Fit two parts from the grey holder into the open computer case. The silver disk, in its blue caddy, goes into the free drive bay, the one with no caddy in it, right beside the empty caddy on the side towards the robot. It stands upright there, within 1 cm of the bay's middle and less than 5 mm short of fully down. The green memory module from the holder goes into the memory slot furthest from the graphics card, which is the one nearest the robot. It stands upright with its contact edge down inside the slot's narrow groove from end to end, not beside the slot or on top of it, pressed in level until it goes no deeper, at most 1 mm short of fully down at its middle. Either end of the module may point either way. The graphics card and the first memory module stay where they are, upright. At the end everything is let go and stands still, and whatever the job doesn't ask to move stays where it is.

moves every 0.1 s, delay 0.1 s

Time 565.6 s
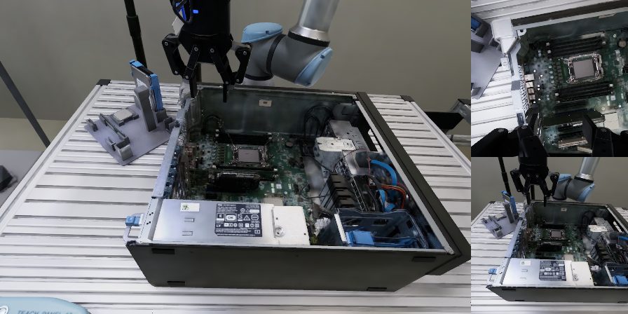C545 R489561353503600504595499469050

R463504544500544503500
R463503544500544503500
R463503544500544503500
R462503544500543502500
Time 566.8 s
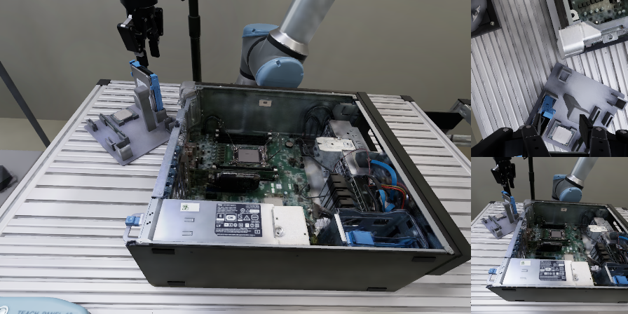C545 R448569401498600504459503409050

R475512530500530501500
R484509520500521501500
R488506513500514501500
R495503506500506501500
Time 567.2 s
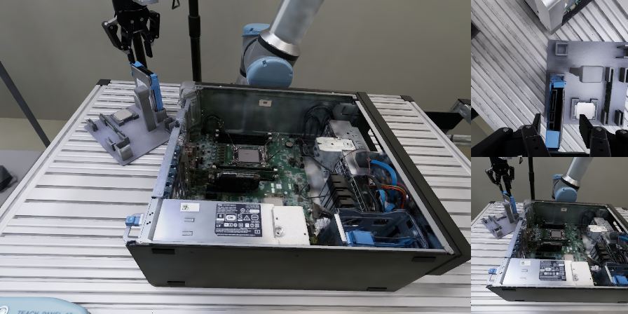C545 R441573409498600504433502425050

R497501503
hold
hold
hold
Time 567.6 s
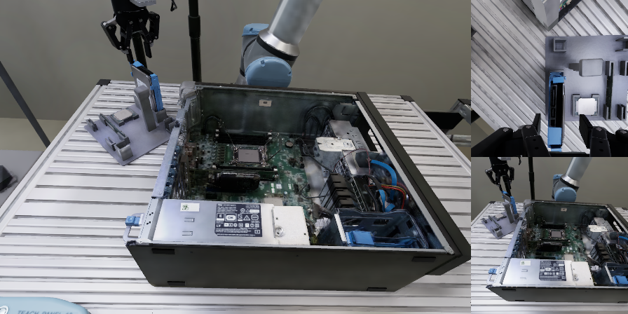C545 R440573410498600504432502427050

hold
R500507502
R500514504500501500500
R500521504
R499522503
R500519501
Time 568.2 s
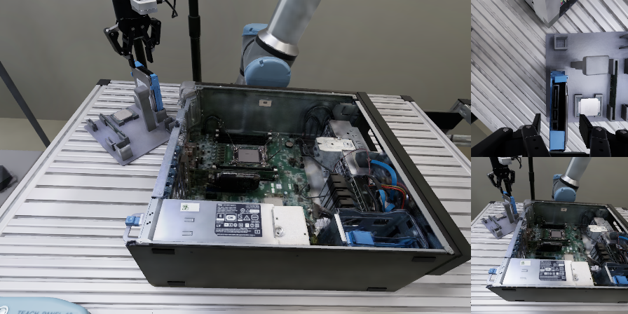C545 R440579411498600504431501427050

R500514501
R500508500500500499460
R500504500500500499460
R500501500500500500460
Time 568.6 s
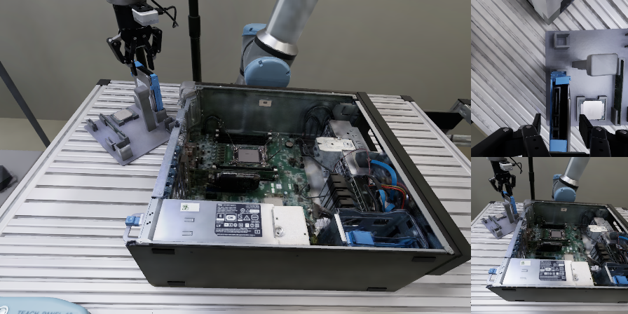C545 R440583411499600504431502427035

R500500500500500500465
R500500500500500500476
R500500500500500500476
R500500500500500500476
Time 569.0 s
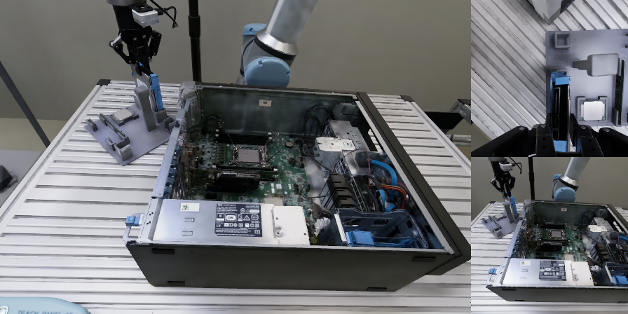C545 R440583411498600504431502427024

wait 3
R500492500
R500484499
R500467499
R500456498
R500439498500497501490
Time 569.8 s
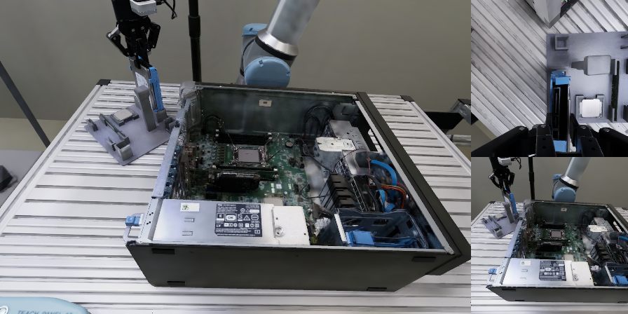C545 R440573411499600504431502428024

R500431498500495500490
R500422499499492500490
R501421499499491500490
R515428486499489500490
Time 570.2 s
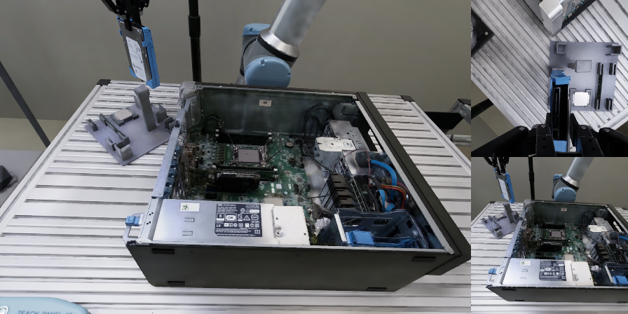C545 R440546411499600503438502422024

R529437472500489500490
R549463453500489500490
R557483444500490500490
R565499438499490499490
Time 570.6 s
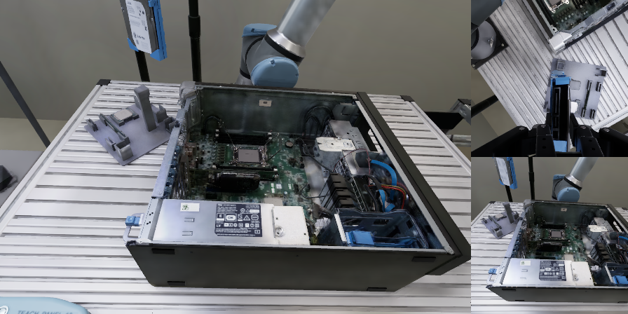C545 R455530397498600503449502414024

R565500438499490499490
R566500438499490500490
R565500438500490500490
R564500438500490500490
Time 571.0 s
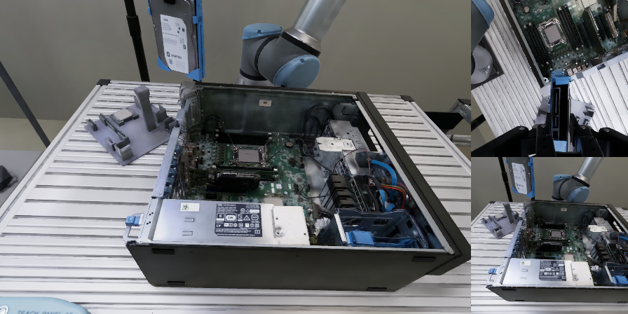C545 R479530374499600502460501408024

R563500438500490500490
R564500438499490500490
R564500438499491499490
R565500438499491499490
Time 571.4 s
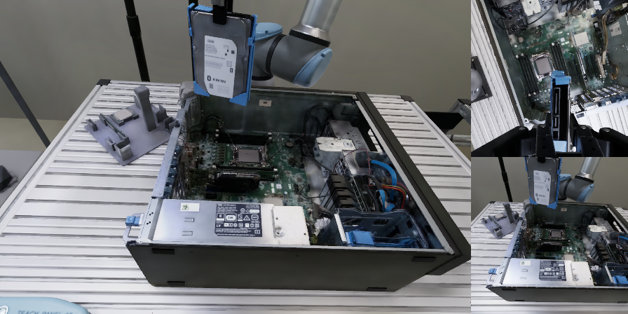C545 R503530352499600501472501404024

R565500437500490499490
R565500437500490500490
R565500438500490500490
R565500439499491500490
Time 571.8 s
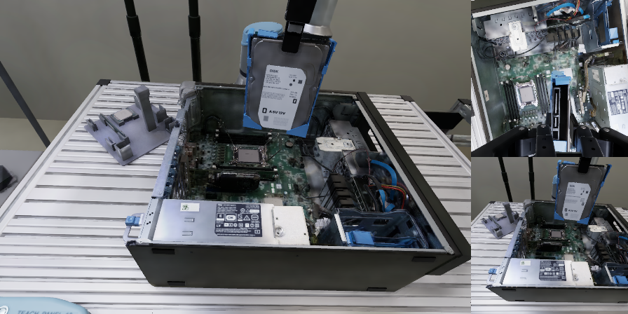C545 R526530329499600501484501401024

R564500438499490499490
R561500441499491499490
R558500444500491499490
R547507457500493500490
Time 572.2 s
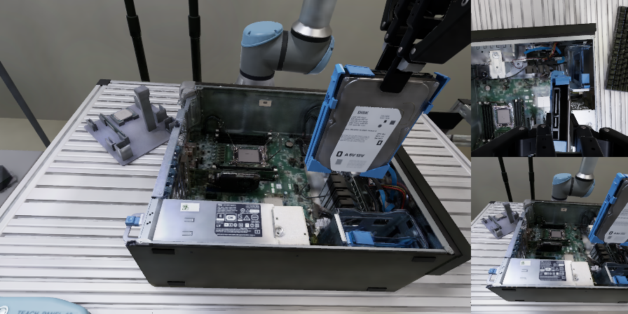C545 R549530308500600500495500400024

R538513465500494500490
R520517482500497500490
R510516490
R501511499
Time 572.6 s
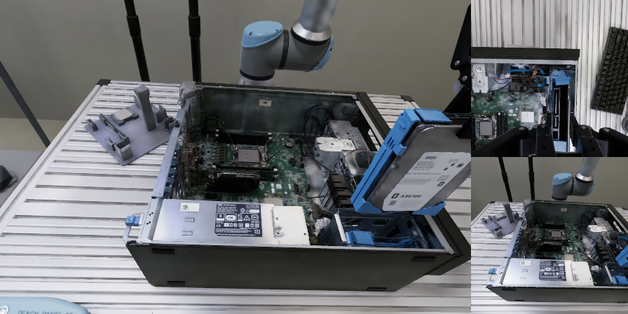C545 R558535299500600500501500400024

R501505499
hold
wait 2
R501510500
R501519500
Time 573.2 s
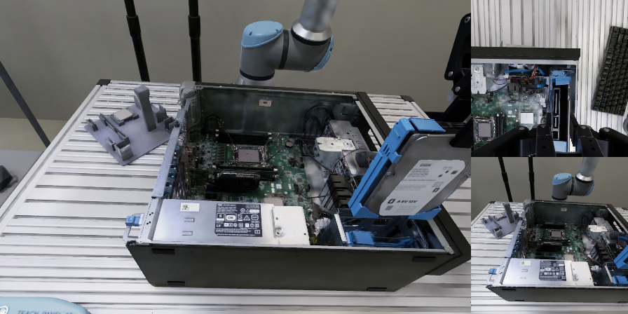C545 R559536299500600500501500400024

R501527501
R501527500
R500534500
R500540500
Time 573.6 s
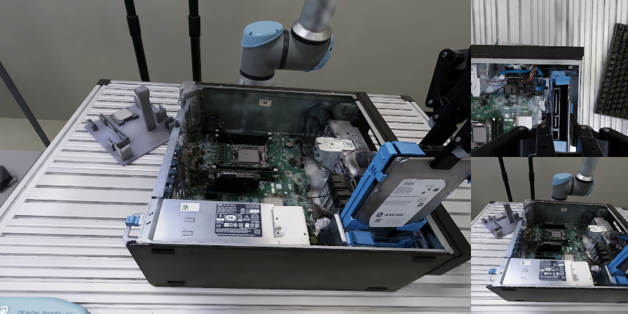C545 R559547299500600500501500400024

R500548501
R500550500
R500549500
R500546500
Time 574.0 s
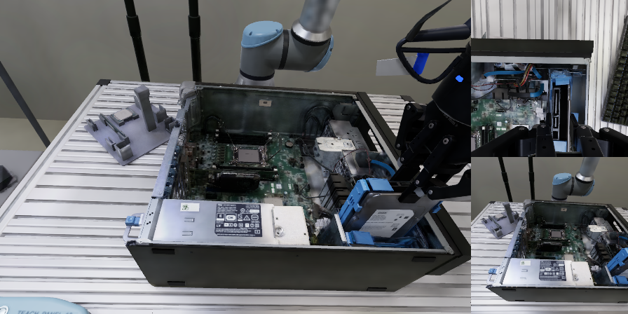C545 R559565299500600500501500400024

R500536500
R500528500
R500518500
R500516501
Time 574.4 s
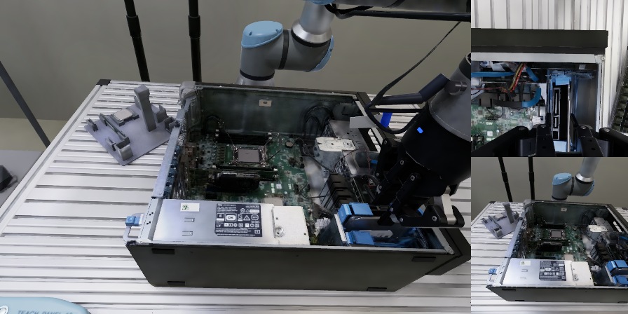C545 R559576299500600500501500400024

R500509500
R500504500
hold
hold
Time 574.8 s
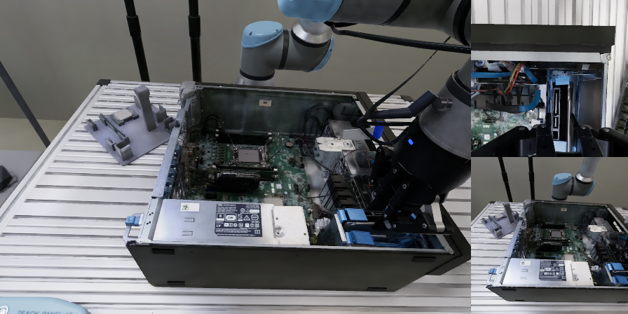C545 R559578299500600500501500400024

R500500500500500500514
R500499500500500500512
R500499500500500500512
R500500500500500500507
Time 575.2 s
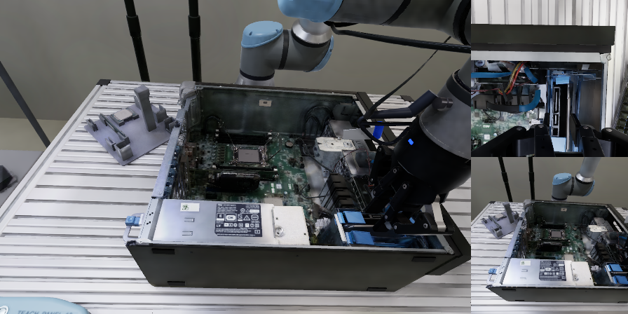C545 R559578299500600500501500400036

hold
hold
hold
hold
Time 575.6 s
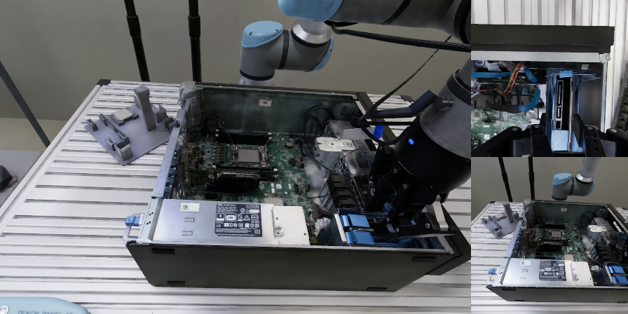C545 R559578299500600500501500400036

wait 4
R500489500
R500478500
R491464506499501500484
R482459511499503500484
R457471526500507500484
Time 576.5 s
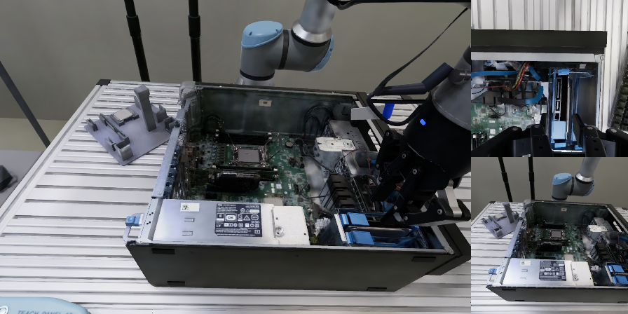C545 R556568301500600500499500400021

R440487537500510500500
R427499546500511500500
R428498545499511500500
R428499544500511500500
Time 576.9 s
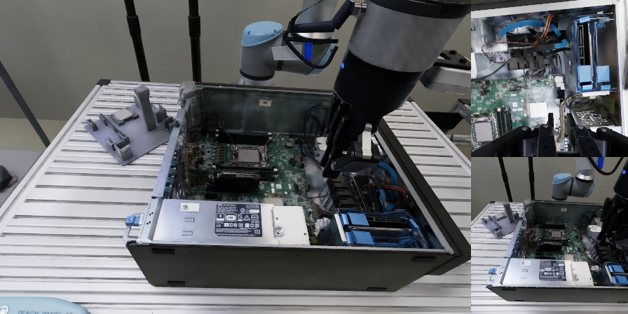C545 R533565315500600500486500401019

R428499545500512500500
R428499545500512500500
R427499546500512500500
R428499546500511500500
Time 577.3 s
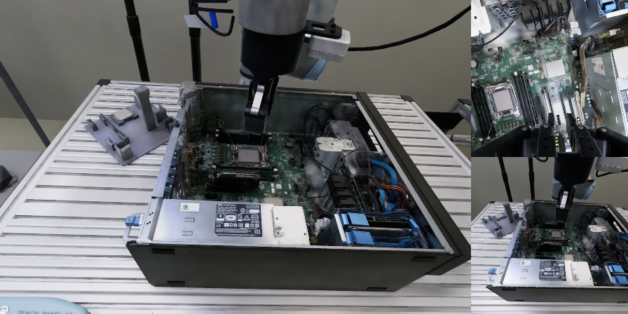C545 R506564331500600500472500404019

R428499546500511500500
R428499546500511500500
R427500546500512500500
R428500546500512500500
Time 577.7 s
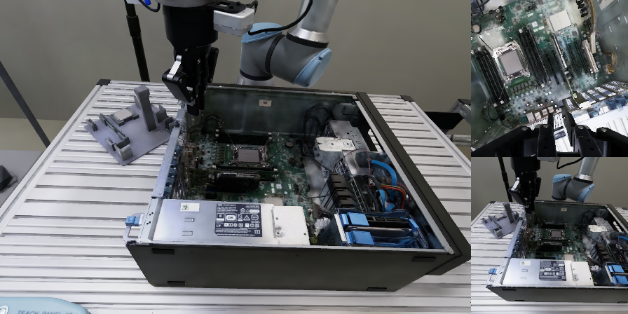C545 R480564348501600500458500409019

R428500546500511501500
R428500546500511501500
R427500547501511500500
R428504546501512500500
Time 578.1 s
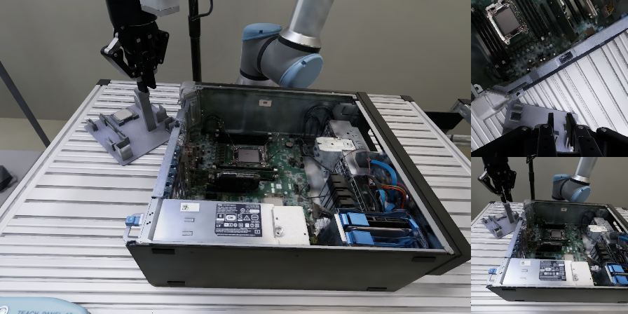C545 R453564364500600500445500416019

R429509546500513500500
R437528540500512500500
R444542535500510500500
R463559523500505500500
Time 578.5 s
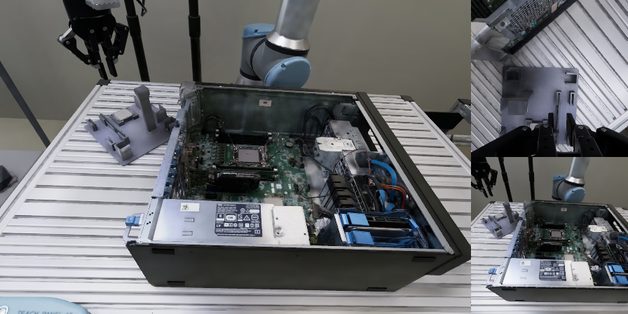C545 R429573379500600500434500425019

R476563516
R491559507
R496549503
R500534501
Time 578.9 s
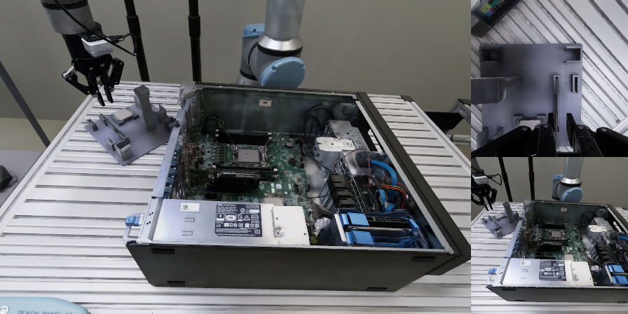C545 R423594382499600500432499426019

R500524501
R500511501
R500505500
hold
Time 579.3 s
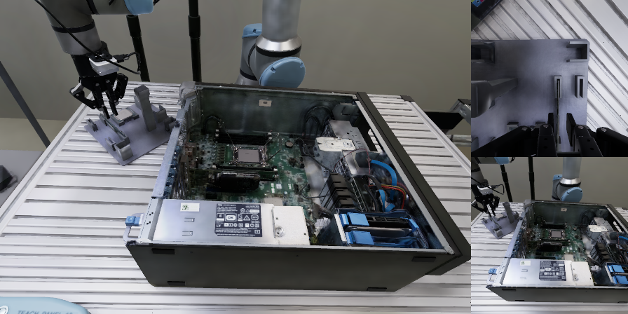C545 R423599382500600500432499426019

hold
R500510500
R500521500
R500529500
R500528500
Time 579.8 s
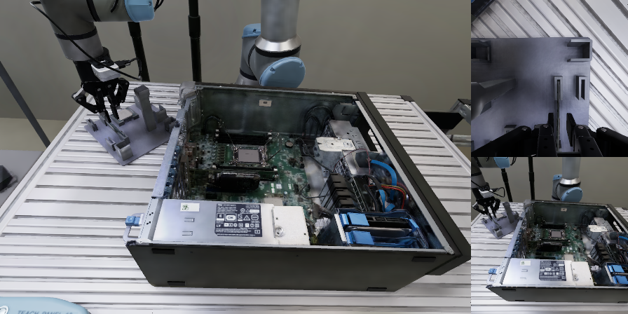C545 R423605382500600500432499426019

R500523500
R501519501
R501511501500500499480
R500505500500500499480
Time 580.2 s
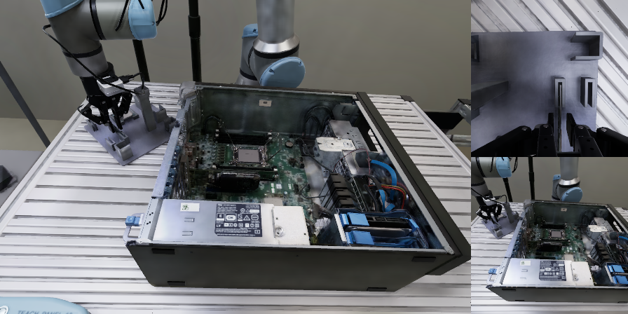C545 R423613383500600500432500426019

R499501500500500500481
R499500500500500500495
hold
hold
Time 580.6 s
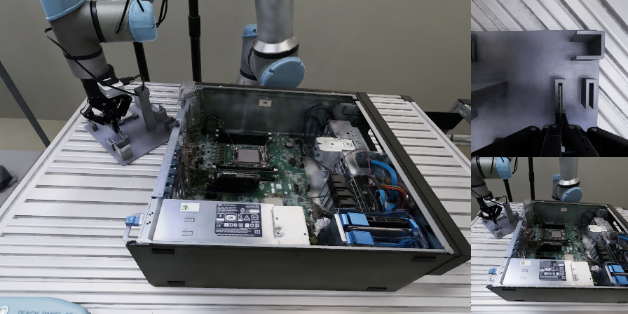C545 R423613382500600500432500426004

hold
hold
R500492500
R500483500
R500464500
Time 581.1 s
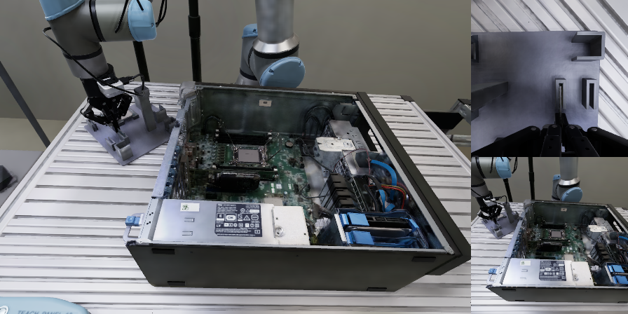C545 R423610382501600500432500426004

R499451500
R499434500
R500426500501499500497
R501420501505494499497
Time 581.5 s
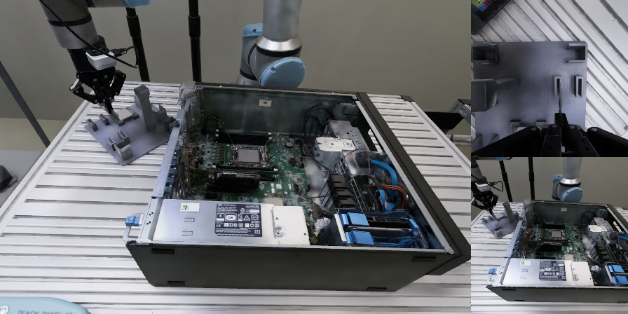C545 R423589382501600500433500426004

R503420501509488497497
R525434499512484496497
R547449497512483495497
R569474495511483496497
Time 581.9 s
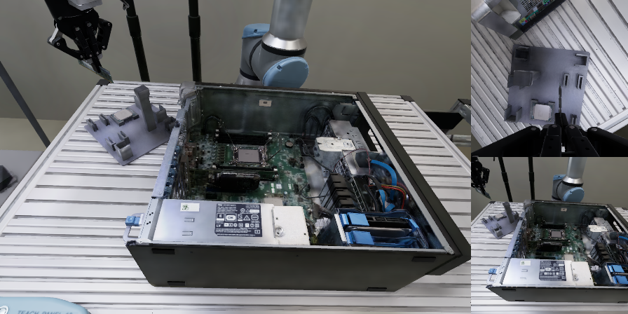C545 R431565382504599514446514417003

R574488494510484496497
R580499494510486497497
R580499494511486496497
R579499495510486496497
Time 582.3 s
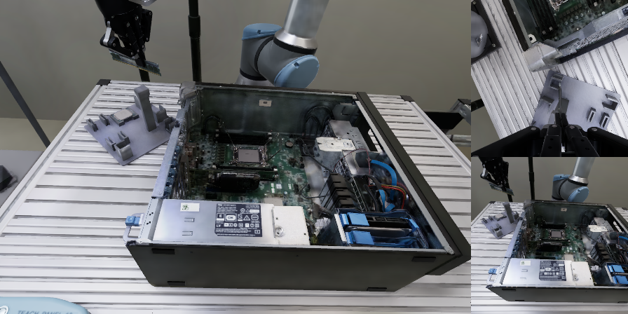C545 R459562381505596527464527411003

R578499495510486496497
R578499495510487497497
R579499495510486497497
R579500495510486496497
